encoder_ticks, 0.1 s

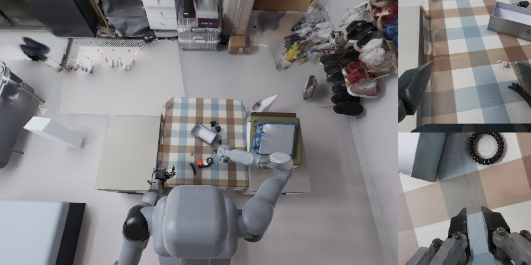R joints -1 52 -80 85 130 -2 42, 454 -152 62, 28 6 -96, -15 -98 -11, 18. L joints 111 -73 -27 -124 -9 13 -1, 311 201 230, 82 -15 -55, -17 -99 1, 88. Camera 63 1 1528, 34 0 -94, 3 -100 1
2031,2644,1140,3010,3525,2020,2522,18,3311,1222,1736,637,1945,2198,2034,88

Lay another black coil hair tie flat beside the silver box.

1994,2657,1165,3072,3532,2107,2612,19,3311,1222,1736,637,1945,2198,2034,88
